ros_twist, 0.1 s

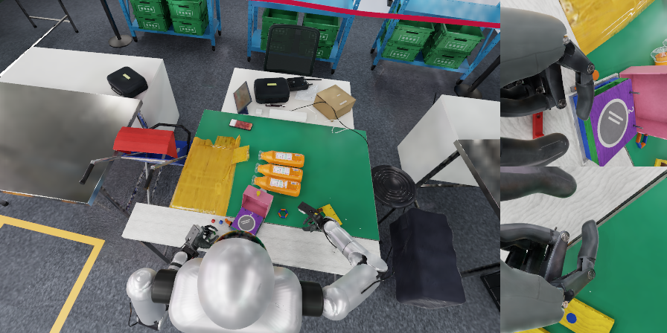R 396 -306 59, -17 60 -78, 91 -21 -36, 25, tips 19 105 116, 9 129 138, -4 97 79, -24 102 82, -45 98 76. L 294 140 119, 27 -96 -9, -95 -25 -19, 18, tips 4 -108 113, -4 -126 140, -11 -95 78, -31 -98 78, -52 -94 71. Camera -85 -23 1341, 54 2 -84, 8 -100 3

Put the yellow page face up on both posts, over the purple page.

right_twist: {linear: {x: 0.021, y: -0.167, z: -0.013}, angular: {x: -0.78, y: -0.60, z: 0.85}}
right_gripper: {position: 0.032}
right_thumb: {thumb_x: -0.005, thumb_y: -0.012, thumb_z: 0.015}
right_index: {index_x: -0.001, index_y: 0.010, index_z: 0.004}
right_middle: {middle_x: 0.000, middle_y: 0.000, middle_z: 0.000}
right_ring: {ring_x: 0.000, ring_y: 0.000, ring_z: 0.000}
right_little: {little_x: 0.000, little_y: 0.000, little_z: 0.000}
left_twist: {linear: {x: 0.000, y: 0.000, z: 0.000}, angular: {x: 0.00, y: 0.00, z: 0.00}}
left_gripper: {position: 0.021}
left_thumb: {thumb_x: 0.000, thumb_y: 0.000, thumb_z: 0.000}
left_index: {index_x: 0.000, index_y: 0.000, index_z: 0.000}
left_middle: {middle_x: 0.000, middle_y: 0.000, middle_z: 0.000}
left_ring: {ring_x: 0.000, ring_y: 0.000, ring_z: 0.000}
left_little: {little_x: 0.000, little_y: 0.000, little_z: 0.000}
